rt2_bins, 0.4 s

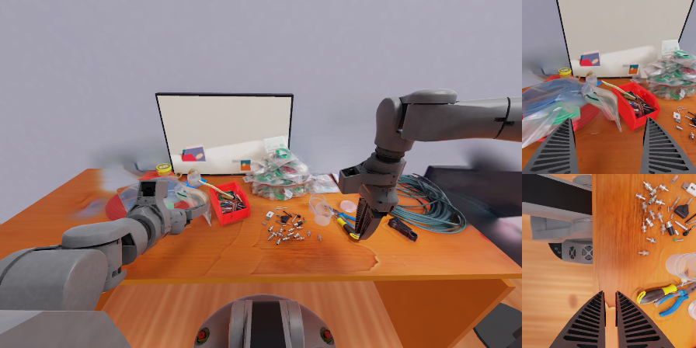R 191 -268 130, 0 0 -100, 100 0 0, 18. L 252 247 171, 88 -1 -48, 0 -100 1, 119. Base. Camera -240 24 575, 86 -1 -50, -1 -100 1

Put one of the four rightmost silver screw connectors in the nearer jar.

0 128 128 128 128 128 128 216 128 128 128 128 128 128 2 143 133 128
